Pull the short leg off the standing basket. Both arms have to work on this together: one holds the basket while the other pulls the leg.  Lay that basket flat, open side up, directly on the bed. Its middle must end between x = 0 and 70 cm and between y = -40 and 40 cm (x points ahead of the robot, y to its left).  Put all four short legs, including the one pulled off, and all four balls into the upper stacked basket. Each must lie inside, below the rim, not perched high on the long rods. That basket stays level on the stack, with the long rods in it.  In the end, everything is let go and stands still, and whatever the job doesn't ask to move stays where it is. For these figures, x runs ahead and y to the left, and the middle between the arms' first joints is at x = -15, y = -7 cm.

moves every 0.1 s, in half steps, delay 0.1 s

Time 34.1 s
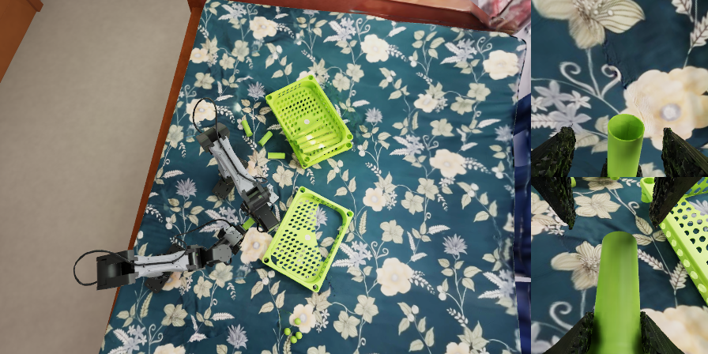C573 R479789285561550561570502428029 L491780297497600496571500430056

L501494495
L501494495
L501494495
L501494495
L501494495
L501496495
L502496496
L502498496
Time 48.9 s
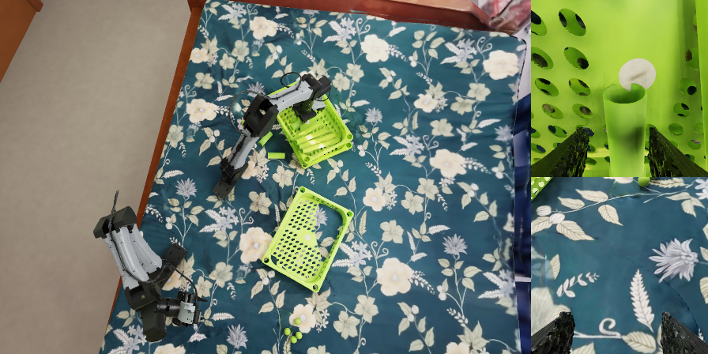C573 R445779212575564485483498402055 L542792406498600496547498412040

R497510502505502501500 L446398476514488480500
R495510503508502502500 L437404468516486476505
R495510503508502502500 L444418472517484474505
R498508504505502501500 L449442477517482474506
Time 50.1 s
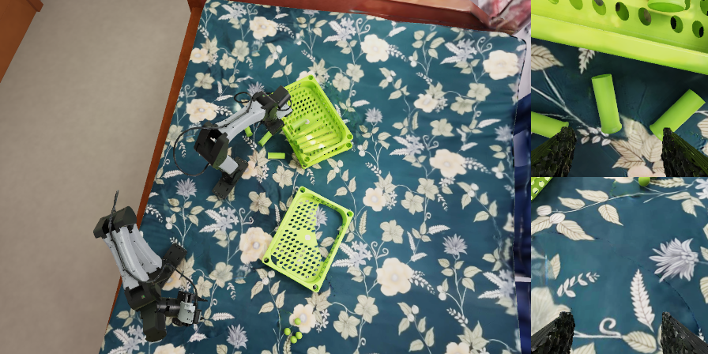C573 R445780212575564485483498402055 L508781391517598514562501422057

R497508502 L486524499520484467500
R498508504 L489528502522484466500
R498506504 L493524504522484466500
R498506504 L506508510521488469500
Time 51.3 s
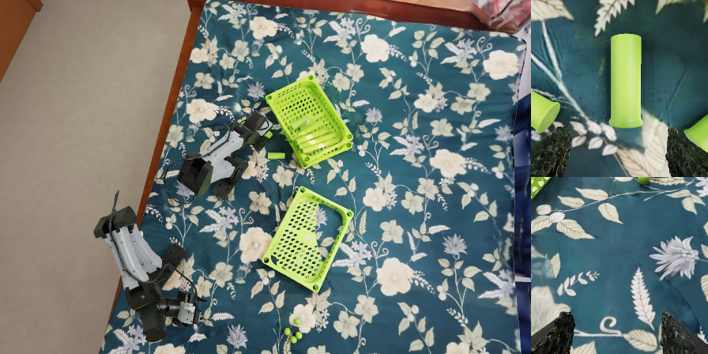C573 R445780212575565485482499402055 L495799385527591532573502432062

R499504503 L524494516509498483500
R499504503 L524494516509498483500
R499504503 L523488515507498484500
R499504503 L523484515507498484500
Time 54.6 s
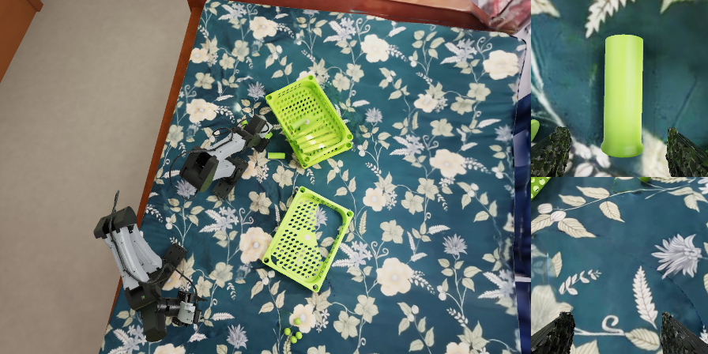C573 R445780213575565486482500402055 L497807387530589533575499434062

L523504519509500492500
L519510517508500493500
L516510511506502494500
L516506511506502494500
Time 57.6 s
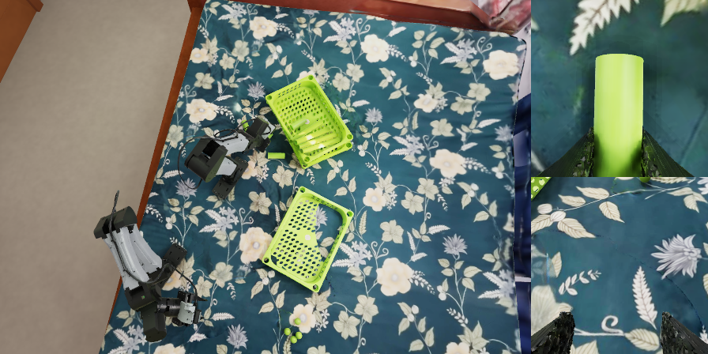C573 R445780213575565486482500402055 L500812389534587536575498434027

L488426488500502500490
L491404489500504500490
L489396485500506500490
L492394482498510501490
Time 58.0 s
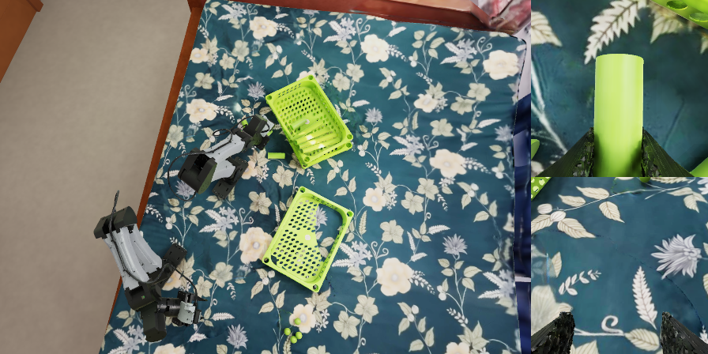C573 R445780213575565486482500402055 L500801389536584539575499434027

L494394478497514502490
L508396482497516502490
L520396486497518502490
L536414495497518502490
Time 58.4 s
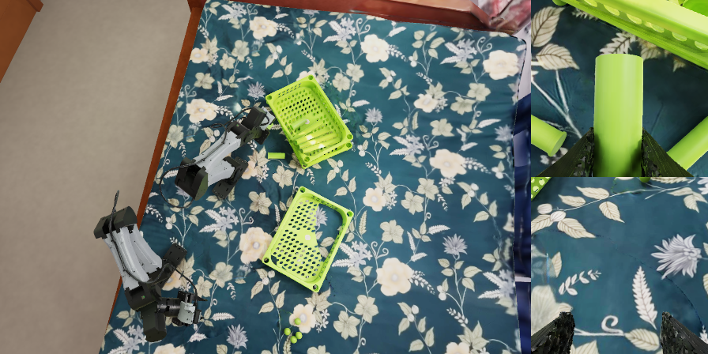C573 R445780213575565486482500402055 L501784389539583541573500431026

L552432502495520503490
L563460512493518504490
L569470522495516503490
L574474531496514500490
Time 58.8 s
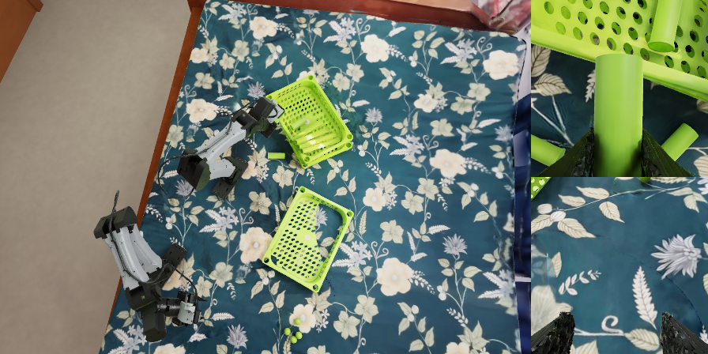C573 R445780213575565486482500402055 L509777391540585535567500425026

L581468538501514497490
L586468544503514494490
L591470544503514494490
L592472546505514492490
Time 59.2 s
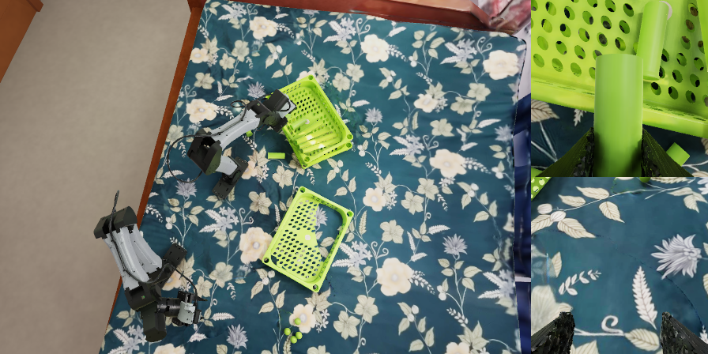C573 R445780213575565486482500402055 L520777396538588530563499422026

L592476546505516492490
L591484544505516492490
L589490545503516494490
L591496544503518494490
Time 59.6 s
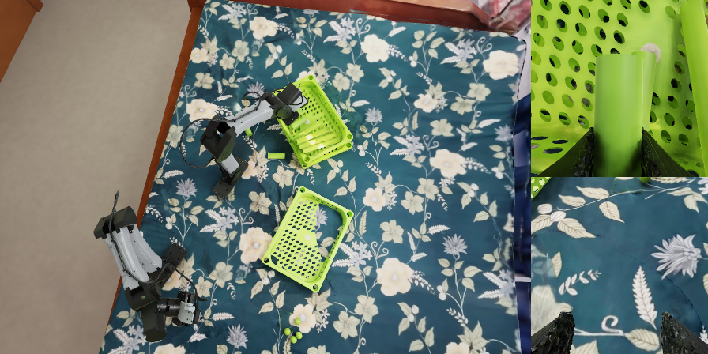C573 R445780213575565486482500402055 L532779403538588527559499419026

L591498544503518494490
L590502542504520491490
L590502542504520491490
L586508540504518491490
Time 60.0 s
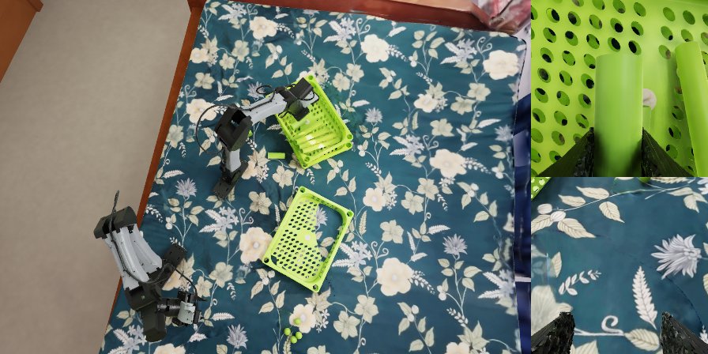C573 R445780213575565486482500402055 L543783410539589525554499416026

L581510536502518492490
L564504525502516492490
L548506518502514492490
L539508514503512494490
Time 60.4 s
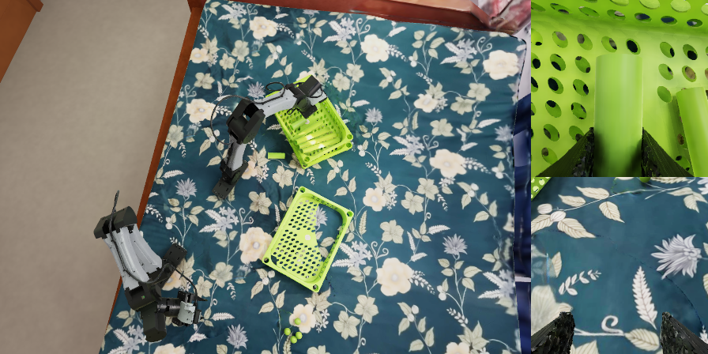C573 R445780213575565486482500402055 L552789415540589522550499414026

L535504512503510494490
L531506510503508494490
L528502509502508492490
L526502508504508491490
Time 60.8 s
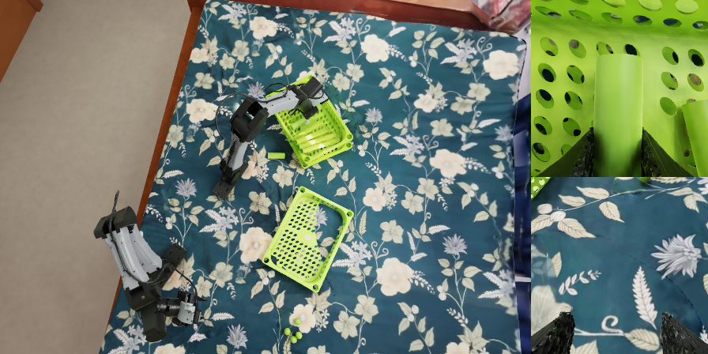C573 R445780213575565486482500402055 L554792416541589522549499413026

L522504506501508495490
L517510502500508496490
L513516499499508498490
L512518497499508498490
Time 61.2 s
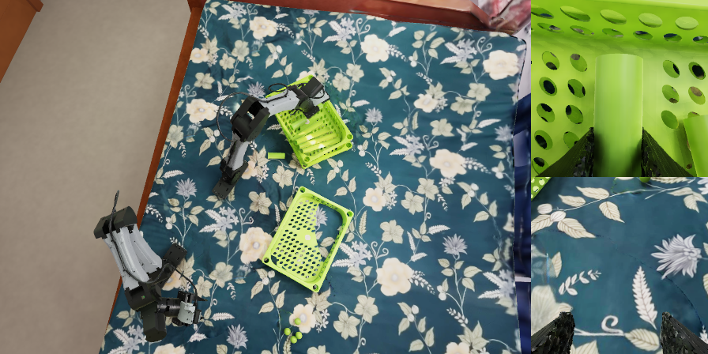C573 R445780213575565486482500402055 L556793417543587524549500413026

L510520497499506498490
L508518493497506499515
L508516493497506499515
L508512493497506499514
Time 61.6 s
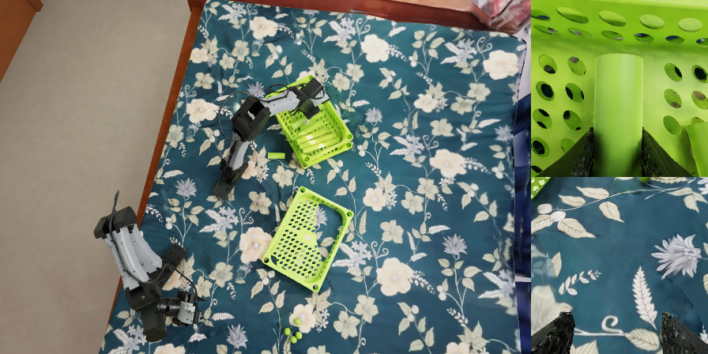C573 R445780213575565486482500402055 L557794417543587524549500413033

L506510494497506499500
L505512492497506499500
L503512494496506500500
L503512494496506500500
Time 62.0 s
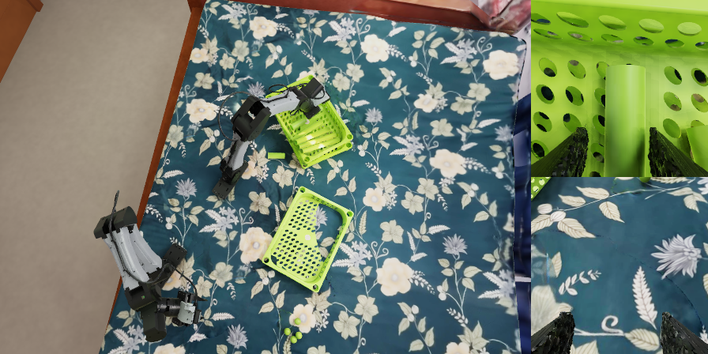C573 R445780213575565486482500402055 L557794418544586524549500413040

L505510492496506500500
L505510492496506500500
L505510492496506500500
L505510492496506500500
L503510494496506500500
L503508494497506499500
L502504496
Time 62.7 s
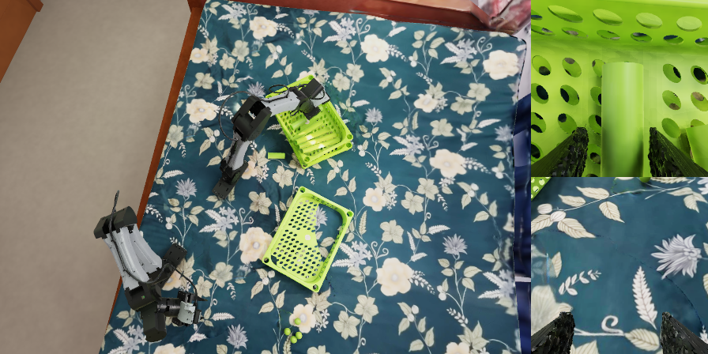C573 R445780213575565486482500402055 L557795417544587523548499412040

hold
hold
hold
L495478496
L489454493498500501500
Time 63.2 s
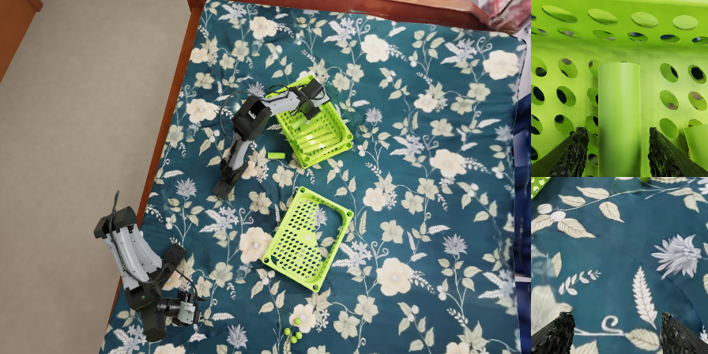C573 R445780213575565486482500402055 L558795417544587522547499412040

L468436489498492504500
L451416487498482504500
L436402489499470503500
L422402493502460503500
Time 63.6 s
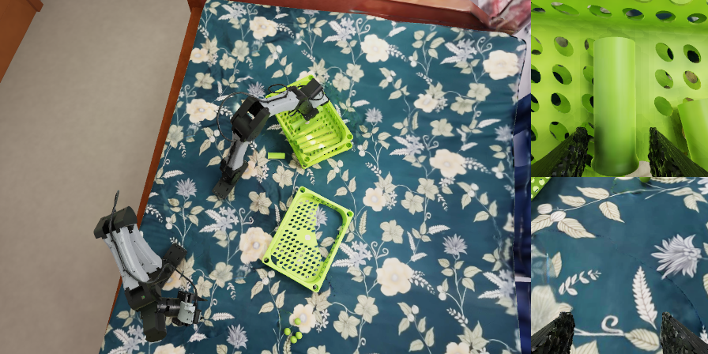C573 R445780213575565486482500402055 L554793414541589520548497412040

L409420491500454507500
L395442487496450514500
L387458485491446517500
L382460488491444519500
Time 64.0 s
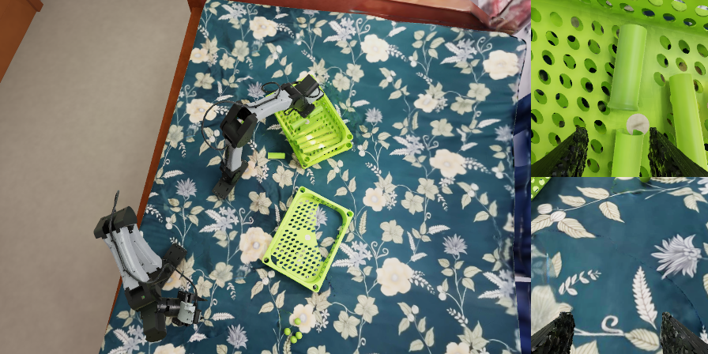C573 R445780213575565486482500402055 L546781412538589526561496421040

L379460488491444517506
L378460486493444516506
L376466482492444514506
L376472482489444513500
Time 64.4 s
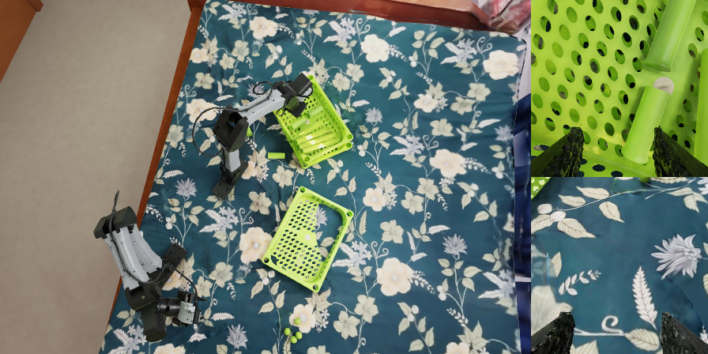C573 R445780213575565486482500402055 L534776410528592528577496437047

L375484481489444513505
L374490479488444512500
L375494476488446512505
L377494477490446511500
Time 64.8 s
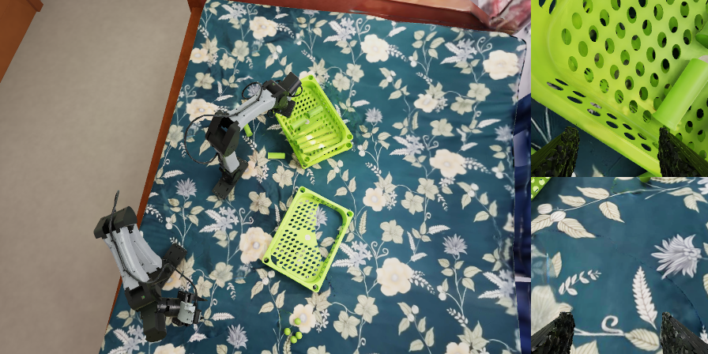C573 R445780213575565486482500402055 L520775408519594527590495456052

L383502478490446511505
L385510477489446509500
L390522479489446509505
L395530483489446509500
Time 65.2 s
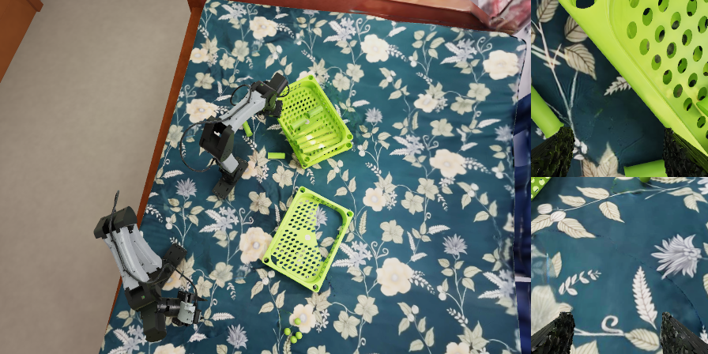C573 R445780213575565486482500402055 L506778407512596525598494479058

L405538484489446509500
L412542489488446507500
L417544493490448506500
L427540499493452504500
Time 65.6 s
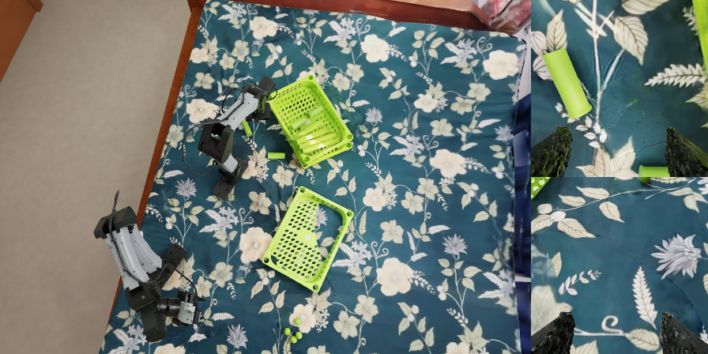C573 R445780213575565486482500402055 L493786405503598517600496504061

L447528501498462504500
L457526502499468503500
L463526501498472504500
L462528499495474503500
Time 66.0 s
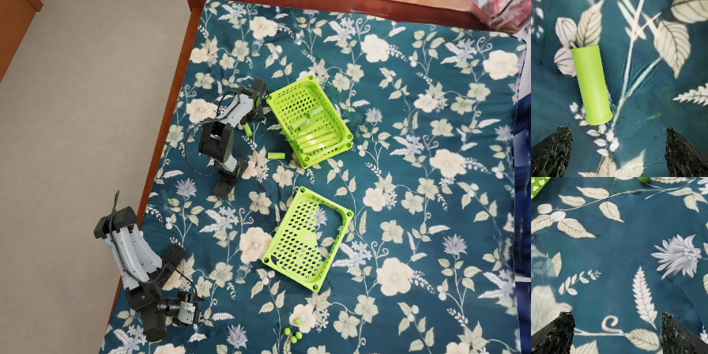C573 R445780213575565486482500402055 L486792405501599515598496521061

L466524497495476503500
L470518497497480502500
L476514495498484504500
L481516495498486504500
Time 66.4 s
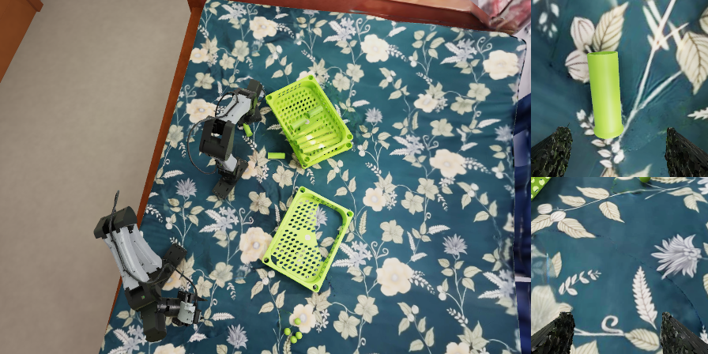C573 R445780213575565486482500402055 L482796406499599514596497529061

L483518494498488504500
L480518493496488505500
L480516493498490504500
L483510494498490504500
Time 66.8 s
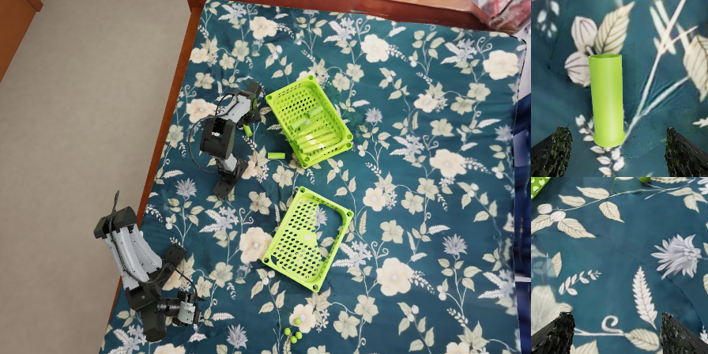C573 R445780213575565486482500402055 L482798406499599514595497531061

L484504493498492504500
L484500493498492504500
L484500493496492505500
L483500491496492505500
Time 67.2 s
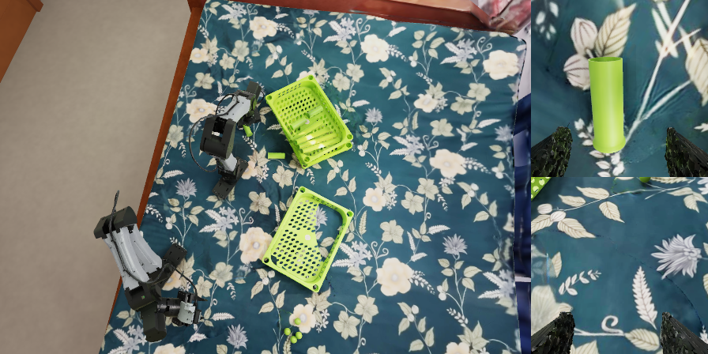C573 R445780213575565486482500402055 L481799406499599514595496532061

L483500491496492505500
L483498491498492504500
L483498491498492504500
L483498491498492504500
L485498490498492504500
L485498490496492505500
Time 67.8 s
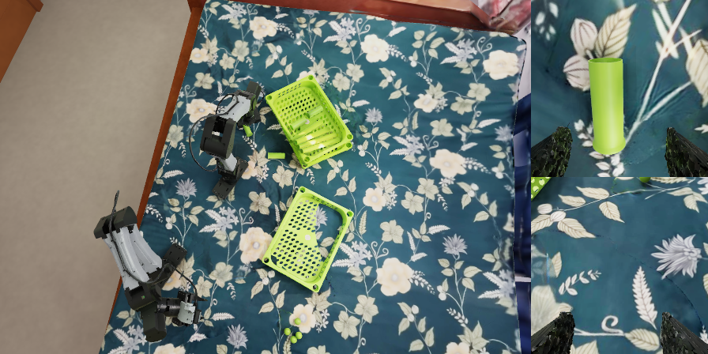C573 R445780213575565486482500402055 L481800407499599514595496532061

L486498492498494504500
L487496494498494504500
L489496493498496504500
L489496493498496504500
L489496493498496504500
L489496493498496504500
L489496493498496504500
L489496493498496504500
L489496493
L490498492
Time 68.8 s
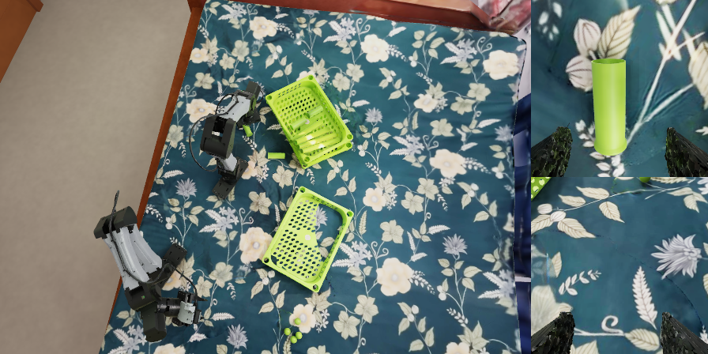C573 R445780213575565486482500402055 L481800407499599514594496533061

L491496493
L492496495
L494496497
L495496499
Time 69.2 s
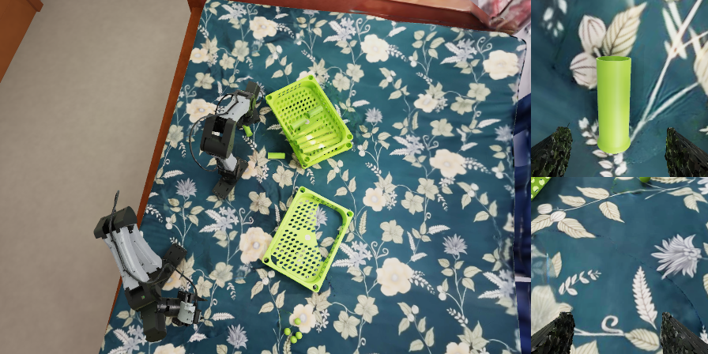C573 R445780213575565486482500402055 L480800406498599513594497534061

L496496498
L496512498
L495528496
L495540496
L498544504
L500534512
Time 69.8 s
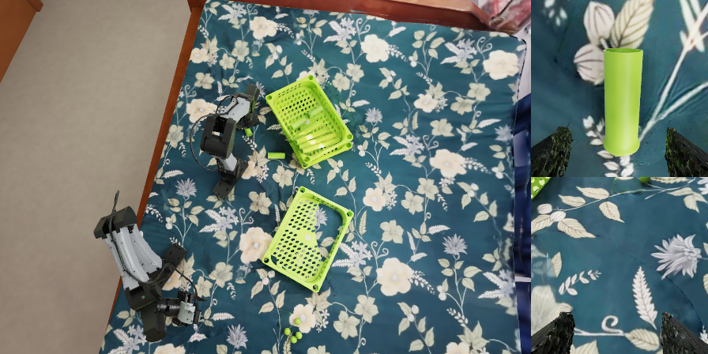C573 R445780213575565486482500402055 L479803403498599510594499535061

L500530516507500500500
L501526518507498500500
L499526514
L500522512
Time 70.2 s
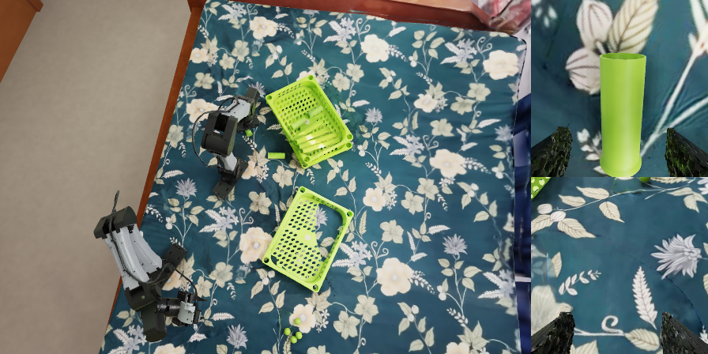C573 R445780213575565486482500402055 L480808404498599511594498535061

L500522512
L498522513
L497524511
L496522509
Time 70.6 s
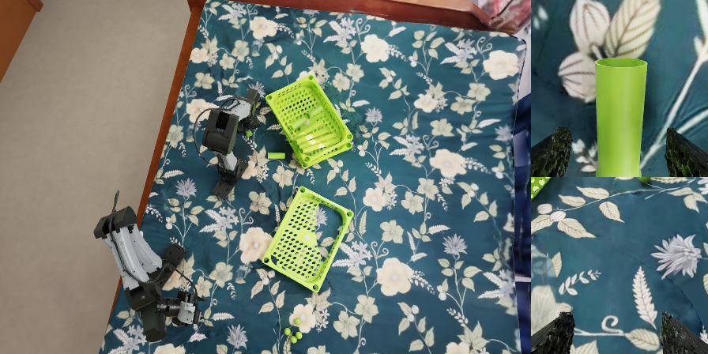C573 R445780213575565486482500402055 L480810404498599511594498535061

L499516510
L499510510
L498508508
L497506506
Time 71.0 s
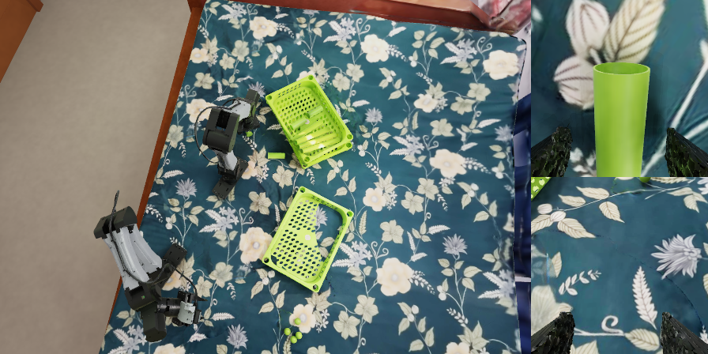C573 R445780213575565486482500402055 L480812404498599511593498535061

L497506506
L496506505
L498508504
L497506506
L496506505
L497506506
L497506506
L497506506
L497506506
L497506506
L498506504
L497504502
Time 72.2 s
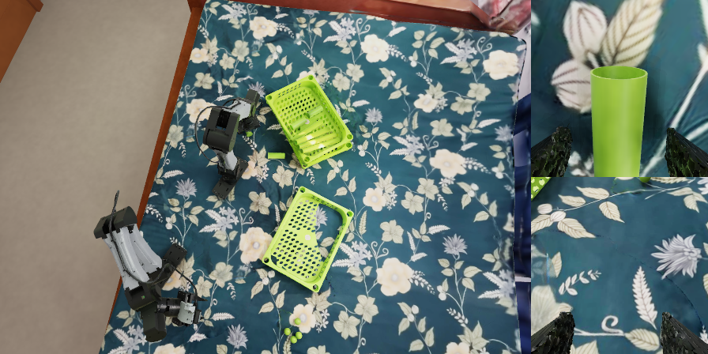C573 R445780213575565486482500402055 L480812405498599512593498536061

hold
hold
hold
L498502501500502500460
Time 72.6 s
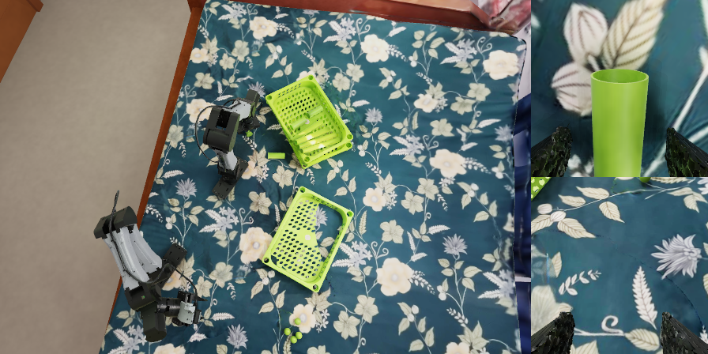C573 R445780213575565486482500402055 L479813405498599512593498536061

L498502501500502500460
L500500500500502500460
L500500500500502500474
L502500499498502501474
